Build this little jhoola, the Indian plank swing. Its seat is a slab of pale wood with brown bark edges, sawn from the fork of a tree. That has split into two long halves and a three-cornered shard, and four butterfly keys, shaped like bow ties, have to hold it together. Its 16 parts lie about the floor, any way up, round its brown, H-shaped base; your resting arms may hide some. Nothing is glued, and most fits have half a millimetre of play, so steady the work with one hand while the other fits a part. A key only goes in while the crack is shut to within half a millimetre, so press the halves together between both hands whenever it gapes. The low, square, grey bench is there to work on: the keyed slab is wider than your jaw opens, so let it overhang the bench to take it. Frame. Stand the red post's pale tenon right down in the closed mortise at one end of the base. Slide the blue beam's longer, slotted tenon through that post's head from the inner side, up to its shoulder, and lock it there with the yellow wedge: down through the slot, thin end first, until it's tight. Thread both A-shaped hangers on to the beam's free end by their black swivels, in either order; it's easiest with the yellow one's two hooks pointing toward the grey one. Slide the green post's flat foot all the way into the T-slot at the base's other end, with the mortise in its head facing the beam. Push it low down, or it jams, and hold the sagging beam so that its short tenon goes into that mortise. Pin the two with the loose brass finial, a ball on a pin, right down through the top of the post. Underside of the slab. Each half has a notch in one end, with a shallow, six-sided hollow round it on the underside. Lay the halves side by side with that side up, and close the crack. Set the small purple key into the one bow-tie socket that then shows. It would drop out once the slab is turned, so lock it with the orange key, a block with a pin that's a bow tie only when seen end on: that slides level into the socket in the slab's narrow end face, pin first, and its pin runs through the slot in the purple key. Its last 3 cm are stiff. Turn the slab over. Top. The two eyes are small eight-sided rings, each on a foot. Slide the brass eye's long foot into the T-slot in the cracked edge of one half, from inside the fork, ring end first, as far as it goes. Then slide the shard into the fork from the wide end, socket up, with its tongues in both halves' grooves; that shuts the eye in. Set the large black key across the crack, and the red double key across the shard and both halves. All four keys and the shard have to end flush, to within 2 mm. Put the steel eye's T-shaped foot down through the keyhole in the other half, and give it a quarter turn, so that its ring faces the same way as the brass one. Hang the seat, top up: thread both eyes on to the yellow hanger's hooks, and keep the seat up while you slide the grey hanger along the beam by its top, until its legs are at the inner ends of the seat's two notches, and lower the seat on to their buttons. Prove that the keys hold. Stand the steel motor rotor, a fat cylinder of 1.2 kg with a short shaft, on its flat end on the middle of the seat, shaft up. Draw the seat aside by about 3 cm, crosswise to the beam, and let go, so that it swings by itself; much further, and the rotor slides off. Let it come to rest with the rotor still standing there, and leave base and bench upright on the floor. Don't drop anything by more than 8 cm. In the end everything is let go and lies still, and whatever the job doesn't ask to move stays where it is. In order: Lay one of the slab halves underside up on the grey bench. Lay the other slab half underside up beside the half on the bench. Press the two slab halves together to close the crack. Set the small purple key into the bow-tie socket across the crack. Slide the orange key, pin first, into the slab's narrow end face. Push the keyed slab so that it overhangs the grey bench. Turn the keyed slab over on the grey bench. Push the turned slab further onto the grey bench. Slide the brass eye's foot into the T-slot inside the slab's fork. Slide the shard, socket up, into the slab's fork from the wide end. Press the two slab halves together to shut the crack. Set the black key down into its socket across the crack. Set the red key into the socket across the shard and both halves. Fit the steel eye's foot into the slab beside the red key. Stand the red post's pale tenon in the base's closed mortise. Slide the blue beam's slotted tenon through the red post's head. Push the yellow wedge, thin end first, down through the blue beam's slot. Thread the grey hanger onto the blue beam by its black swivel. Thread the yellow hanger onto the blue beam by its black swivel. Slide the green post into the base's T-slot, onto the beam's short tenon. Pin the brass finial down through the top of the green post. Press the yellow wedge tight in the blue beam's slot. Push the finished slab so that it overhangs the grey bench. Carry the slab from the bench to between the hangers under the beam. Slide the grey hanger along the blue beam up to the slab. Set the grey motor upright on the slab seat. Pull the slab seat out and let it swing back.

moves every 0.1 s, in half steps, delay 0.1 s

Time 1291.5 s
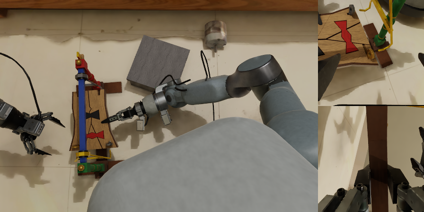C578 R446758293406508468502404472020e574682309 L418737272559574468468485406100e379623228

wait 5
R502502494
R502502488501500503490
R502502488
R502504488499498502490
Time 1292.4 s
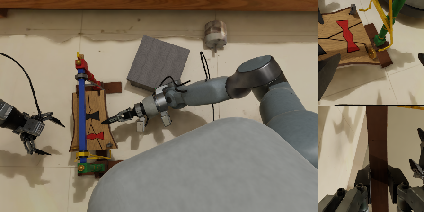C578 R446758292405506468503404472020e574683308 L418737272559574468468485406100e379623228

R502504488499498504490
R502506488
R503506493
R503504499
